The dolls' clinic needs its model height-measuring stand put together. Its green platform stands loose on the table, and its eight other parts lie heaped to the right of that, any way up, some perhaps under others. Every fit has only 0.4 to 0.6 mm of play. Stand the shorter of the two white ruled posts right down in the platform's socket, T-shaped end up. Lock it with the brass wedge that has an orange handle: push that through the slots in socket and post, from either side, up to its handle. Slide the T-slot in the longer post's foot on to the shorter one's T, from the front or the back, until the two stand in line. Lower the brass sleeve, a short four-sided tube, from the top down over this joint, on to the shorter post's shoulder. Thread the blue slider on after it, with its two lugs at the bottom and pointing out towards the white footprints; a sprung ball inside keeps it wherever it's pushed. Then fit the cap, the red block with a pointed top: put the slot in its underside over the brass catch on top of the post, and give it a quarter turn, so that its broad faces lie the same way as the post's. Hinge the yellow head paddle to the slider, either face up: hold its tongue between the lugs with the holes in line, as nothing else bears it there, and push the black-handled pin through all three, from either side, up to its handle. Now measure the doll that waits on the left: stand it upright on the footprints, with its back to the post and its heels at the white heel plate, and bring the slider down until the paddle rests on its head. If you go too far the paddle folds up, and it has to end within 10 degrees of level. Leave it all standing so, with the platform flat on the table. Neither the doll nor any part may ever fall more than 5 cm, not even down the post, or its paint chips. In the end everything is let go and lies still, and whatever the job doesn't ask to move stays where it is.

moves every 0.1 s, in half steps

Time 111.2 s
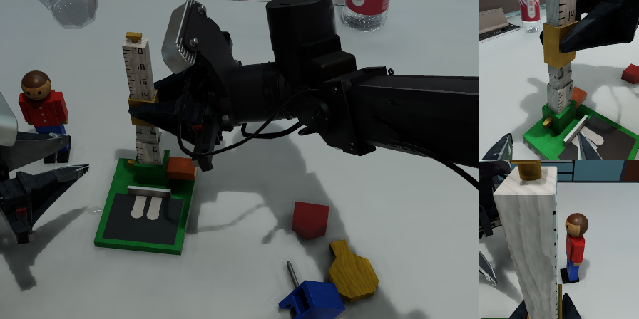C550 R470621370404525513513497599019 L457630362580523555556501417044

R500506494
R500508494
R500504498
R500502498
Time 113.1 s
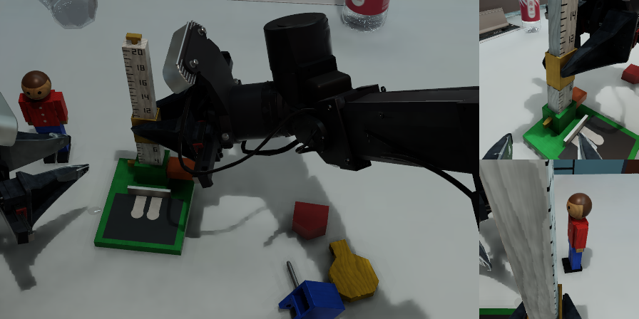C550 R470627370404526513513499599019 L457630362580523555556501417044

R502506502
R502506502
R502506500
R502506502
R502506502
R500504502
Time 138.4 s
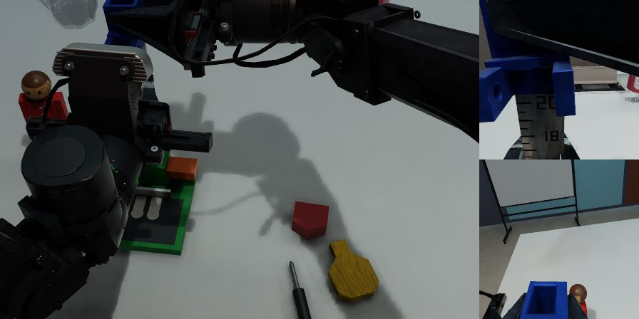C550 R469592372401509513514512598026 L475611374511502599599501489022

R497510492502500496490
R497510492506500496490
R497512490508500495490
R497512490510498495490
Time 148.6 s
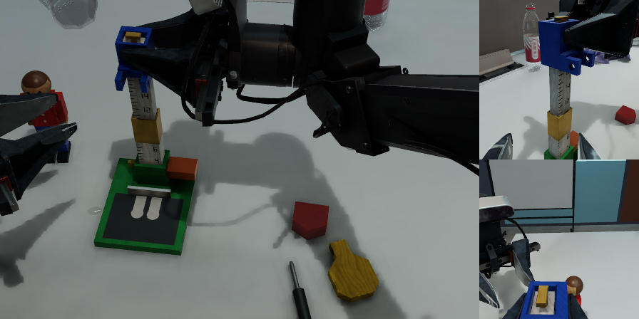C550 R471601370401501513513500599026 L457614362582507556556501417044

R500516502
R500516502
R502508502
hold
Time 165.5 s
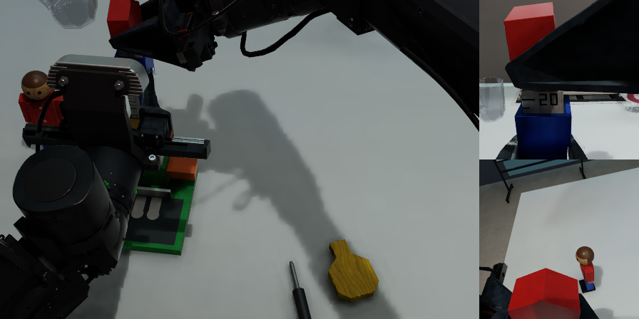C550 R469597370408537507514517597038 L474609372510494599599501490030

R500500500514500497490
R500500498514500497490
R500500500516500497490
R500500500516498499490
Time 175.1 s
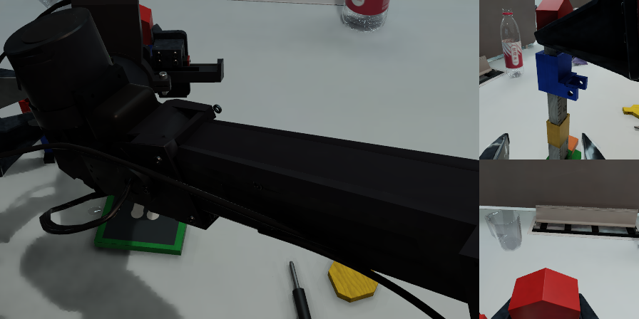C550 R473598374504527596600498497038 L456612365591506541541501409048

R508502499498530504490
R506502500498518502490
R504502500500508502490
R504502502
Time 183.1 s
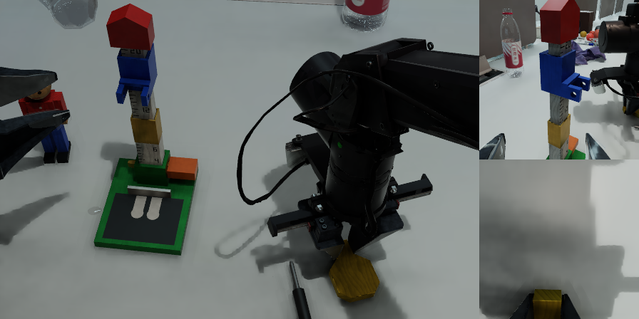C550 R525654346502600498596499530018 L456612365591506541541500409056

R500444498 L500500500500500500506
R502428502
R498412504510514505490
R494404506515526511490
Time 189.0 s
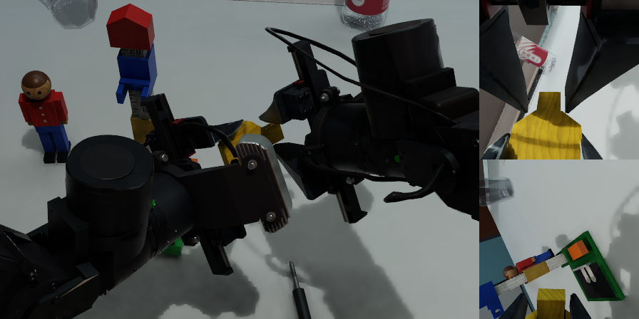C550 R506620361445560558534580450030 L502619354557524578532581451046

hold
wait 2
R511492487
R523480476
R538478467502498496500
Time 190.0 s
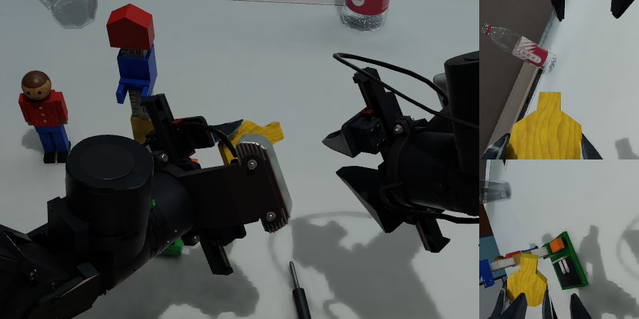C550 R523616347451561562547578460031 L502619354557524578533581451046

R574556407541474429500 L475476492487488485490
R546572409549470419500 L453470485476476468490
R525574418553470414500 L436472478469468458490
R494582432552472412500 L420484473462458444490
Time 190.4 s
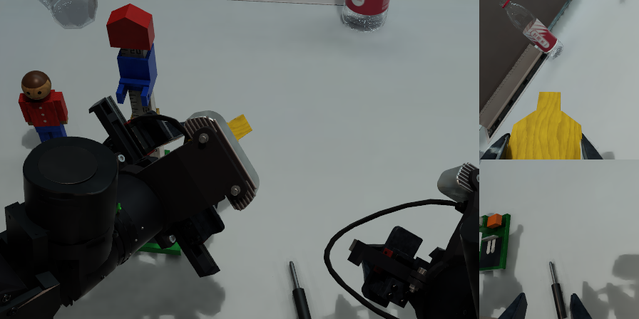C550 R529630328469562572586551493031 L493614351550525583555564447046

R472584446554474412500 L412488470460454432490
R454570471545482429500 L410496478461452430490
R443554494536488444500 L413498486463452430490
R449530509526496466500 L428502503472460440490
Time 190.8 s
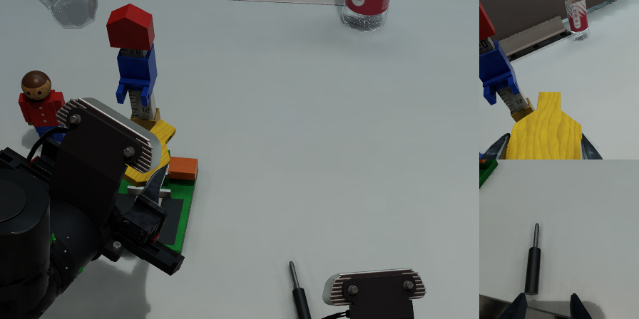C550 R519645321483554582599507515031 L476612347536527589588522458046

R459516513517498479500 L441502516479466449490
R481504511509502489500 L470500524488480471490
R496502504504502494500 L490496529495490486490
R504502502 L501496520
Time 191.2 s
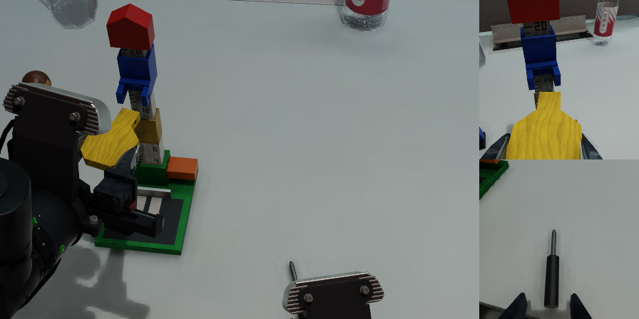C550 R515646323486551585599500516031 L470613351529529591595504469046

R506504500 L503496508
R506506500 L502496502
R506504500 L502496502
R504504500 L500494502
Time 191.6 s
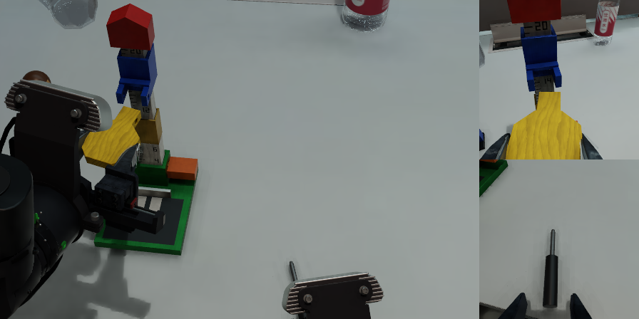C550 R515646323487551585599499516031 L470613352529529591595504469046

R504502500 L500494502
L502494502
L500496502
hold
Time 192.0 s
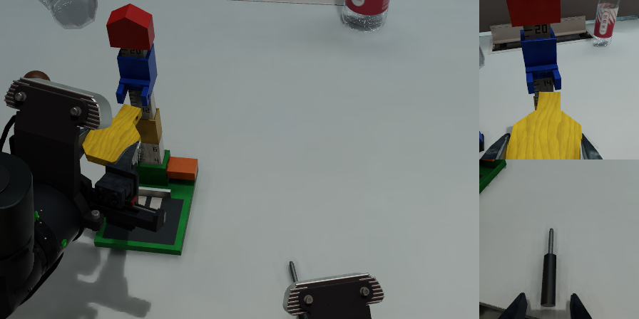C550 R515646323487551585599499516031 L471612352529528591595503469046

hold
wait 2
R497508516
R494516532
R489520541
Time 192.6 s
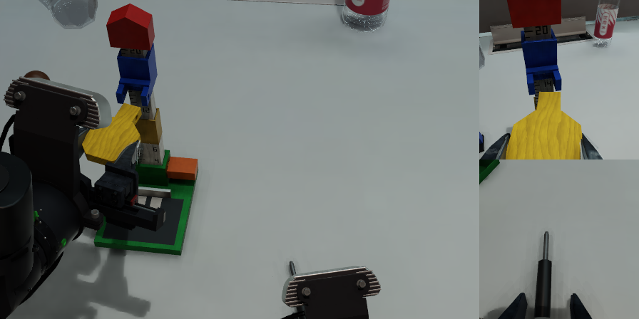C550 R515649326489551585599498514031 L471612352529528591595503469046

R483520543
R484516533
R487510523
R491504511
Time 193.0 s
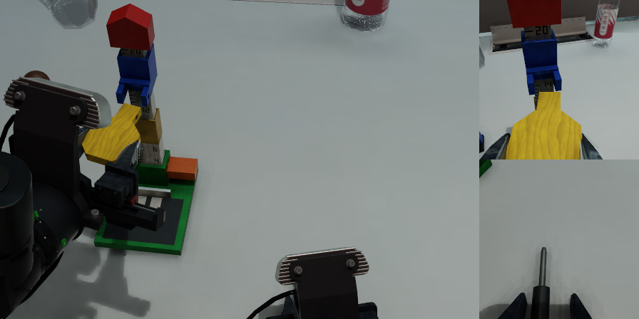C550 R514651332489551586599498514031 L471612352529528591595503469046

R492502503
R494502500
R494502498
R494502498
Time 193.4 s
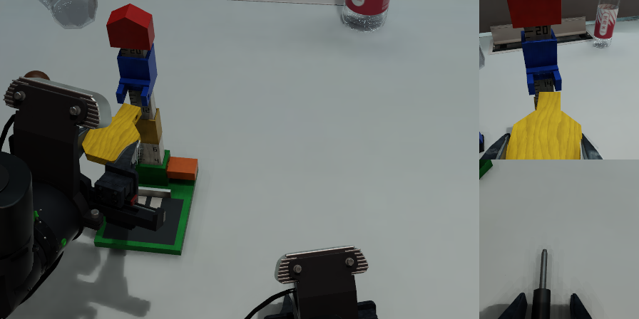C550 R514652333488550586599498515031 L471612352529528591595503469046

R494500500
R496500500
hold
hold
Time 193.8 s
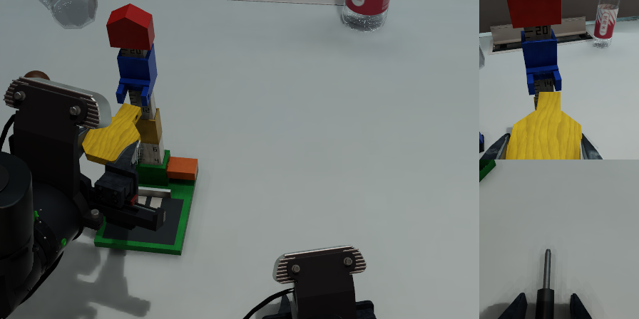C550 R514652333487551585599499515031 L471612352529528591595503469046

hold
R500500500500500500469
R500500500500500500469
R500500500500500500483
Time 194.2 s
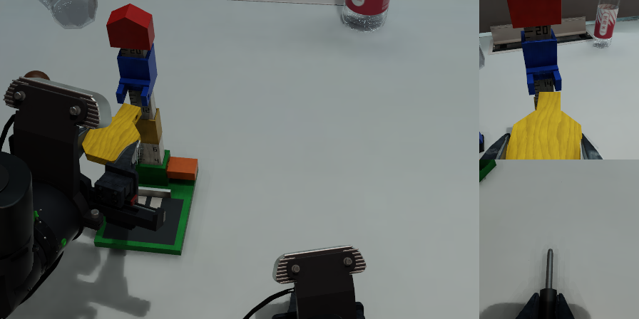C550 R514652333487551585599499516012 L471612352529528591595503469046

R500500500500500500489
R500500500500500500489
R500500500500500500489
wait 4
R500482500
R500462500
R498444502
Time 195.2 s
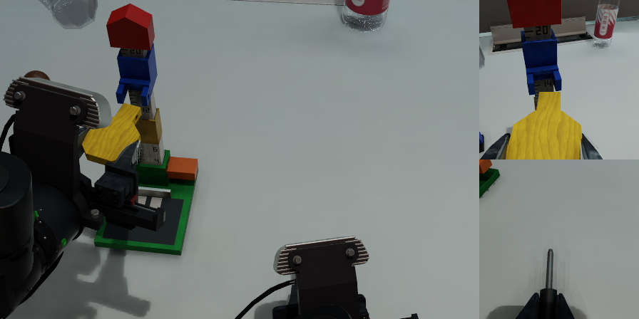C550 R513646333487550586599500516012 L471612352529528591595503469046

R500442500498498496490
R495436512487480487490
R490432527478462477490
R485434539472440472490
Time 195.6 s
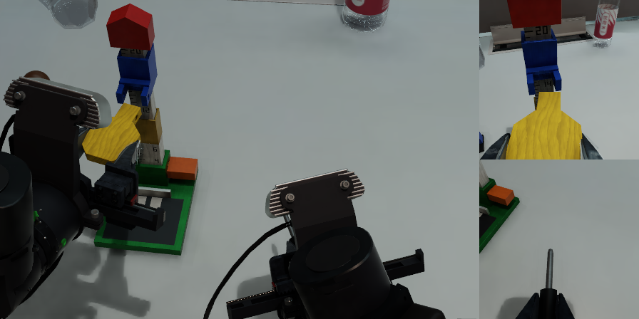C550 R511632338478557579595495530012 L471612352529528591595503469046

R481446539468426468490
R477454540472416476490
R472460538475412486490
R466466536482412499490
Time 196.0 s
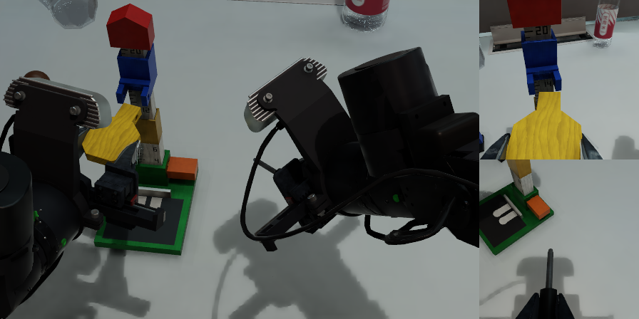C550 R507621349453571552569493572012 L471612352529528591595503469046

R460464537489412511490
R450462539500418524490
R444460538506424534490
R438462530510440533490
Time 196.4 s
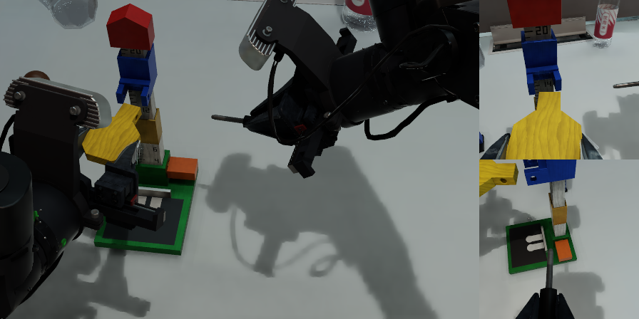C550 R498615360425562524530500595012 L471612352529528591595503469046

R433464520510454531490
R442472508505472520490
R452482499501486512490
R472490494498492506490
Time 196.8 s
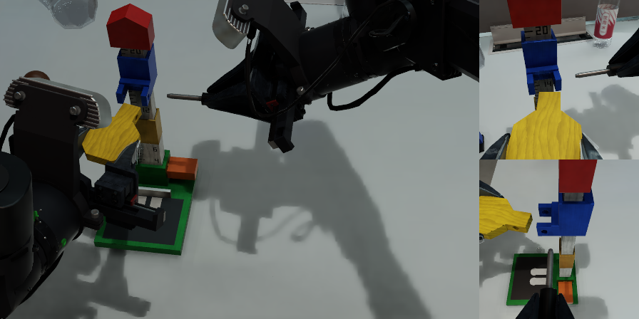C550 R489611363416553514515497599012 L471612352529528591595503469046

R486492495498496504490
R496492494
R498492496
R498492496
R498492496
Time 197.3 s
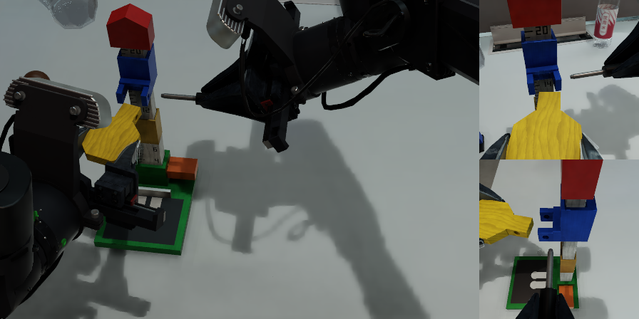C550 R488611363416552513514497599012 L471612352529528591595503469046

R498494494
R498496496
R500496498
R500498498
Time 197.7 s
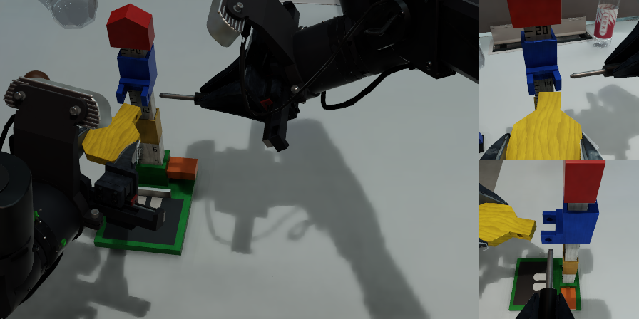C550 R488611362415552512513498599012 L471612352529528591595503469046

hold
hold
L500500504
L501498508498500498490
L501498510
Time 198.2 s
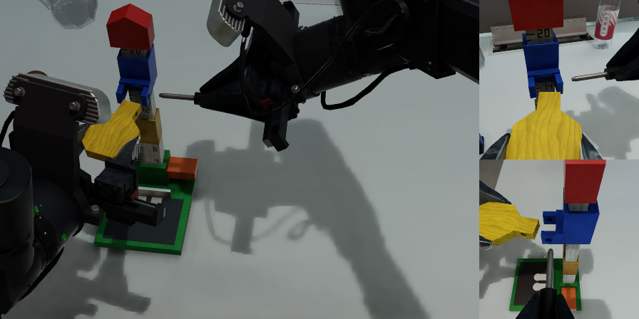C550 R488611362415552512513499599012 L471612353529528591595502469046

L501502508
L500506506
L500502506
L496500504
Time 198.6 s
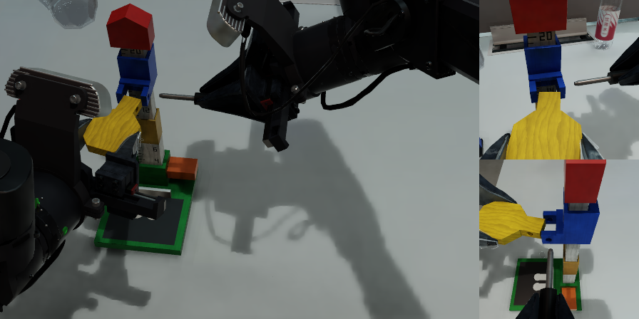C550 R488611362415552512513499599012 L470612355529528591595502469046

L494502502
L494502500
L496502500
L496502500500494502490
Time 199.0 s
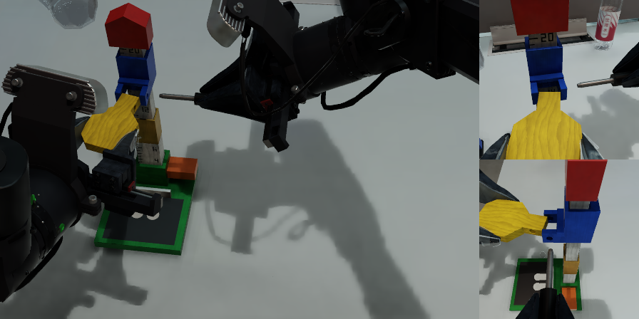C550 R488611362415552512513499599012 L470612355529528591595502469046

L500502500500492502490
L500502502500488500490
L500500502500486500490
L500500502500484500490
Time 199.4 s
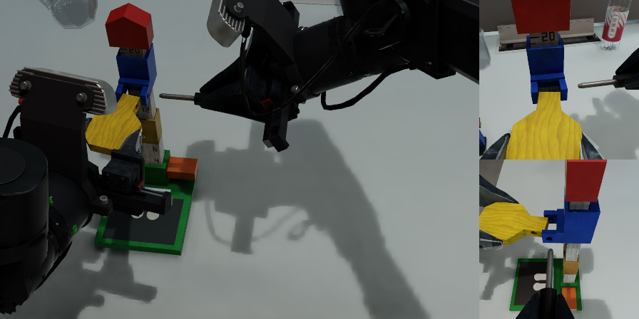C550 R488611362415552512513499599012 L471612355524528593597502475046

L500500504500482500490
L502504504498482500490
L502504504498482500490
L502504502498484500490
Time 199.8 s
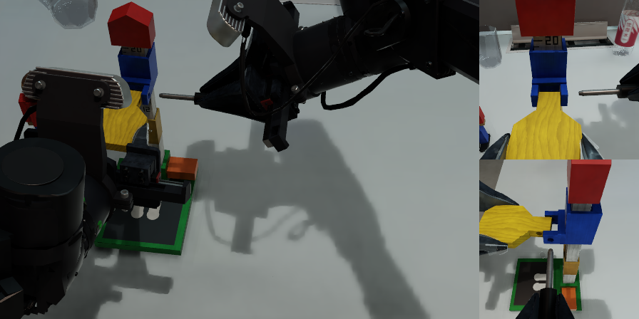C550 R488611362415552512513499599012 L472611356515528595599502484046

L502504502498486500490
L498504506498492502490
L499504510
L499502510
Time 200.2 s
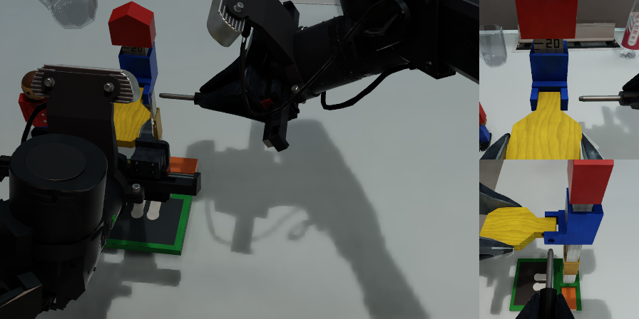C550 R488611362415552512513499599012 L473611357511528595599502488046

L499500508
hold
hold
hold
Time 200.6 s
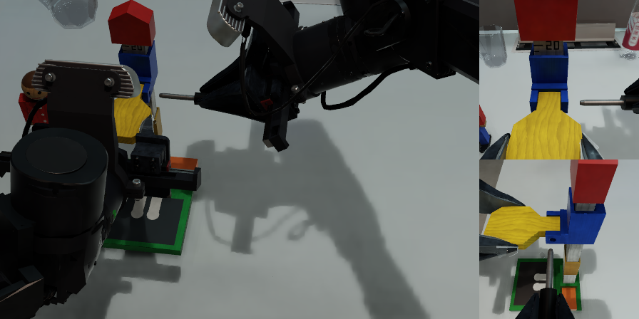C550 R488611362415552512513499599012 L473611358511528595599502488046

hold
R496500502498498502490
R492500503
R490502505496498502490
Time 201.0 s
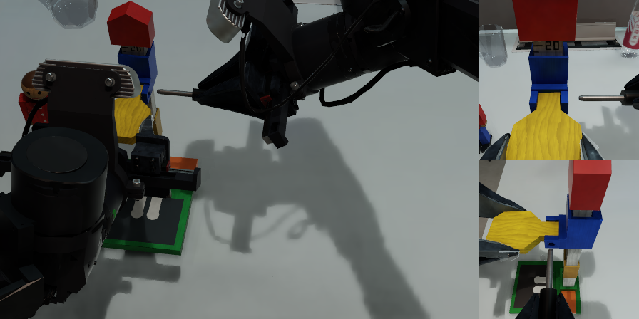C550 R487609362414550512513498599012 L473611358511529595599502488046

R490508505494496502490
R492510503494498500490
R496508500
R498508500
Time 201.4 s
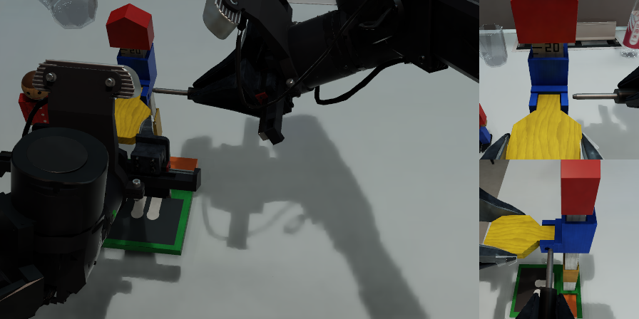C550 R486610363414550510512500599012 L472611358510529595599502488046

R498508500
R498508500
R498508500
R500506500
hold
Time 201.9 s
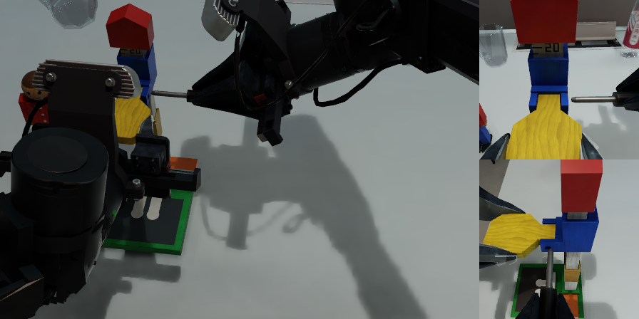C550 R486610363414550509512501599012 L472611358510529595599502488046

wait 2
R500504500502500500490
R500504498504500500490
R500504496506500500490
R498502496508502499490
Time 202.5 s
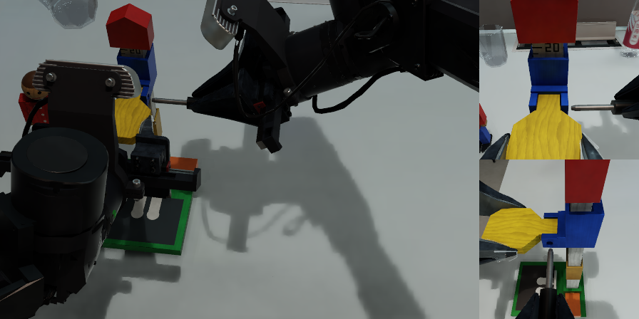C550 R486613362414551510512501599012 L472611358510529595599502488046

R500494500508502499490
R500490502506500502490
R502492502
R502492502
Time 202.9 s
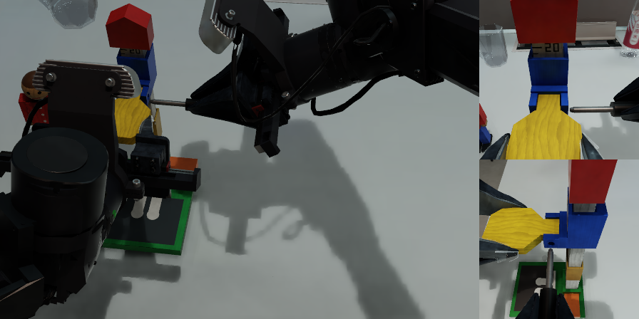C550 R486612362414550511512499599012 L472611358510529595599502488046

R502492502
R502494500
hold
hold
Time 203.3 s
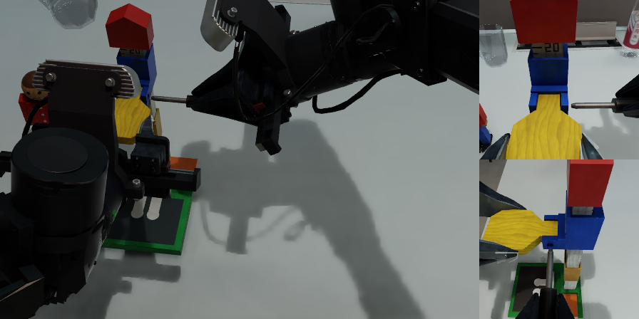C550 R486612362414550511512498599012 L472611358510529595599502488046

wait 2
R500498500
R500496500500500498490
R498496500
R496498498
R496500500
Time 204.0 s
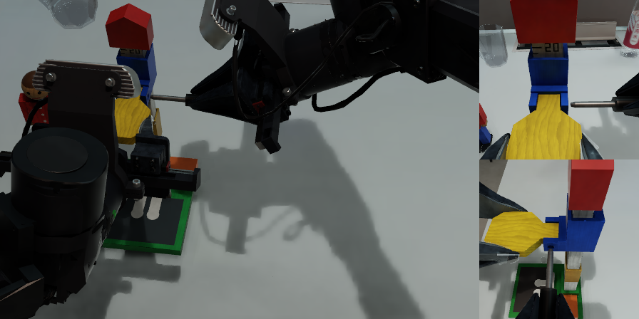C550 R486611362414550511512498599012 L472611358510529595599502489046

R496500500
hold
R496502502
R496502502
R494504502
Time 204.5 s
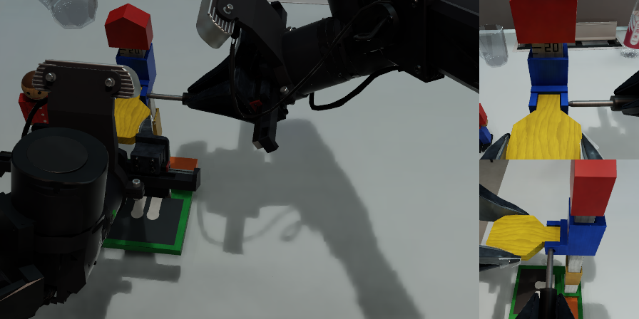C550 R485610362414550511511498599012 L472611358510529595599502489046

R492504503
R492504503
R490504503
R488506503
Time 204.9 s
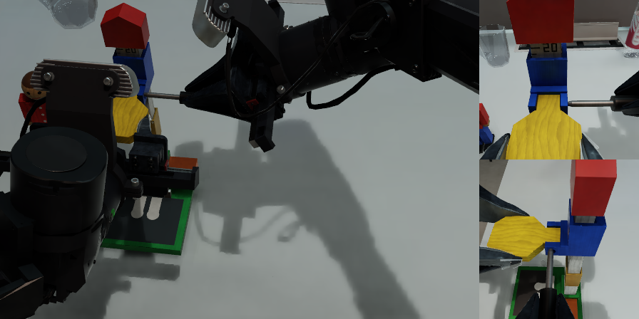C550 R484610362414550511512498599012 L472611358509529595599502489046

R486506503
R484506503
R500500500 L504500498
R500500500 L506500498
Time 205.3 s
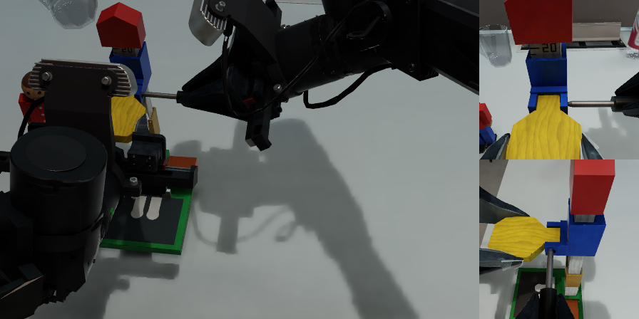C550 R484610362414550511512498599012 L471611359509529595599503490046

L504500498
R496502500
R496500500
R496500500
R496500500
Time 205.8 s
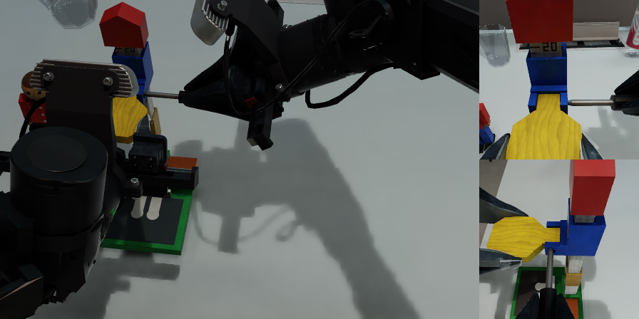C550 R484610362414551511512498599012 L472611358509529595599503490046

R496500500
R496500500
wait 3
R502502500
R508502499
R510504501
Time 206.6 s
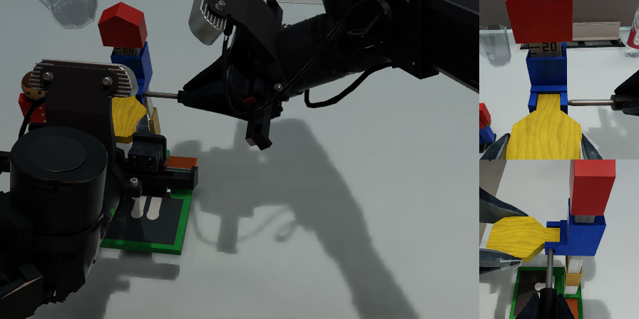C550 R484610362415551512512498599012 L472611358509529595599503490046

R512506501498500496490
R510504499
R508504499
R508506499
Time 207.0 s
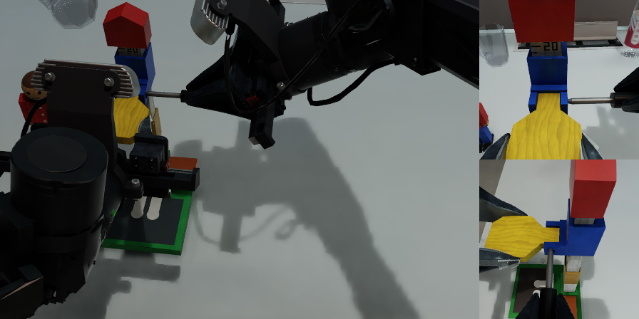C550 R485610362415552511512497599012 L472612358510529595599503489046

R508506499
R506506500
R506506500
R506504500
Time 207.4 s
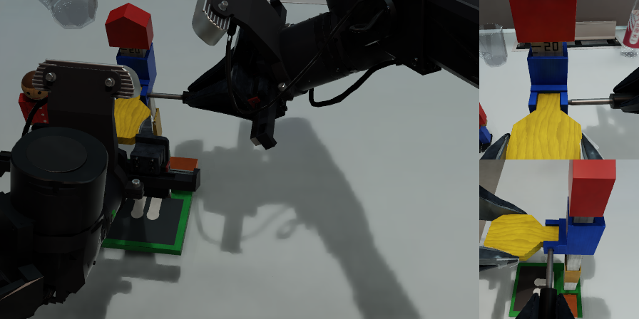C550 R485610362416552511512498599012 L472612358511529595599502488046

R504502500
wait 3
R504502500
R506504500500500502490
R504506498502500504490
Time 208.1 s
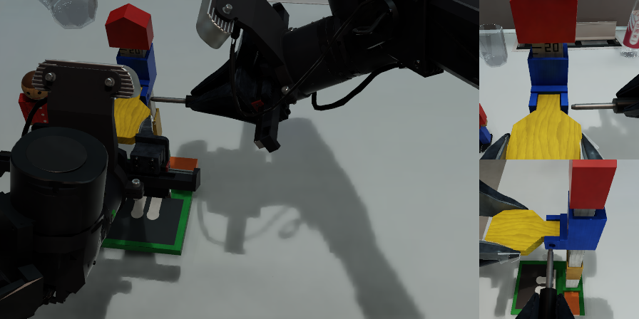C550 R486612362415552510512500599012 L472611358510529595599502488046

R498502500505502508490
R498492502506502506490
R498484502504500506490
R498484502
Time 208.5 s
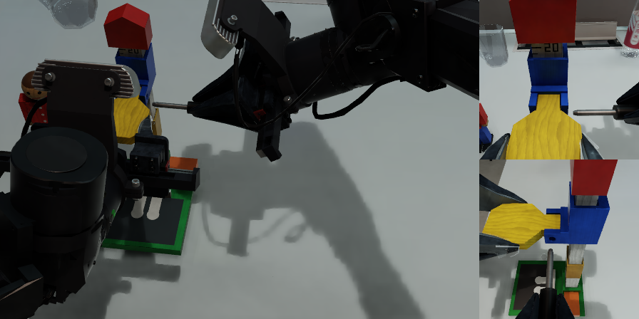C550 R486613362414550511512499599012 L472611358510529595599502489046

R498486502
R500488502
R500488502
R500490502
